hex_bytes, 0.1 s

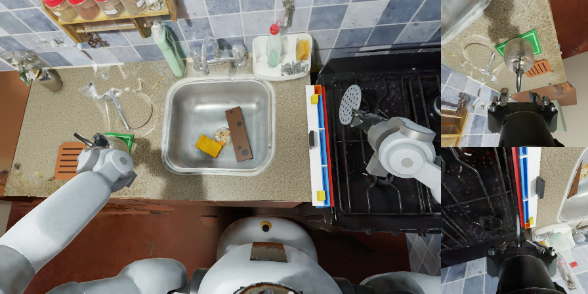R 281 804 322, -4 76 65, -96 -20 17, 5. L -523 723 228, -64 64 42, -55 0 -84, 54. Camera 1363, -15 95 27, 99 16 0

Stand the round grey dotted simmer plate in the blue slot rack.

7EA893842826812788FFF80080080080080080077B
